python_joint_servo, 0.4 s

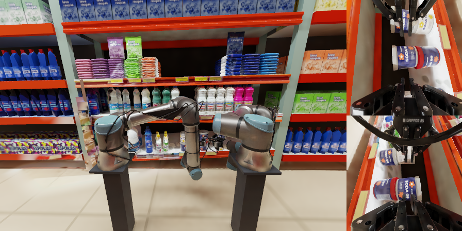R joints 50 1 127 -283 -27 73, 495 -280 -220, 89 42 -19, 21 0 98, 16. L joints 15 -11 97 -242 -30 -110, 509 -145 -216, 95 -22 -20, -19 7 -98, 15. Camera -559 14 277, 97 4 -25, 4 -100 -2
right.servo_j([0.871, 0.011, 2.222, -4.941, -0.466, 1.275])
right.gripper.move(0.016)
left.servo_j([0.262, -0.193, 1.688, -4.218, -0.522, -1.916])
left.gripper.move(0.015)

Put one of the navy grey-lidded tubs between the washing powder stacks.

right.servo_j([0.853, 0.024, 2.206, -4.933, -0.447, 1.280])
right.gripper.move(0.015)
left.servo_j([0.261, -0.181, 1.664, -4.194, -0.514, -1.940])
